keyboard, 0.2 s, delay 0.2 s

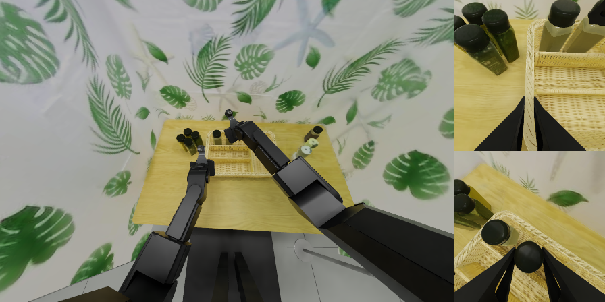R 14 521 404, -37 77 53, 82 0 57, 44. L -107 571 264, -1 70 71, 100 0 2, 14. Base. Camera 642, 0 87 50, 100 0 0

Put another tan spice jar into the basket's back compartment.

R> z21 L> x7
